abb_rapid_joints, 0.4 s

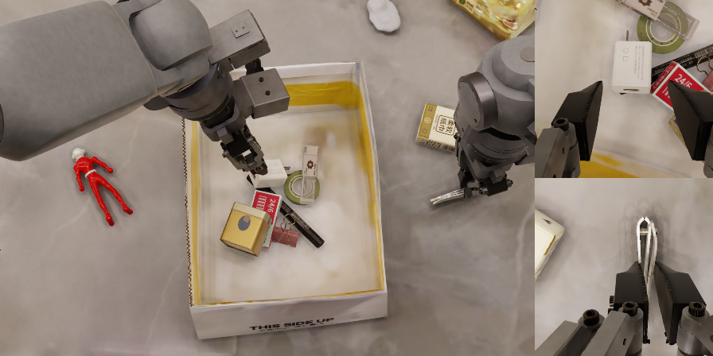R joints -15 57 -32 67 147 12 76, 525 -240 16, 1 -2 -100, -96 -27 -1, 11. L joints -28 -76 105 -62 -82 26 31, 558 38 80, 0 -31 -95, -93 -34 12, 47. Camera 113 42 1055, 39 -2 -92, -4 -100 0
T_ROB_R: MoveAbsJ [-14.7,57.0,-31.9,66.7,146.9,12.3,75.9], vmax, fine, tool0;
T_ROB_R: g_MoveTo 10.6;
T_ROB_L: MoveAbsJ [-28.4,-76.1,104.8,-62.3,-82.4,26.2,31.4], vmax, fine, tool0;
T_ROB_L: g_MoveTo 46.6;

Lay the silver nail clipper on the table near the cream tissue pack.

T_ROB_R: MoveAbsJ [-14.1,57.1,-33.0,66.5,147.1,12.6,75.7], vmax, fine, tool0;
T_ROB_R: g_MoveTo 4.0;
T_ROB_L: MoveAbsJ [-27.1,-77.8,105.6,-60.1,-80.8,24.9,32.2], vmax, fine, tool0;
T_ROB_L: g_MoveTo 46.7;
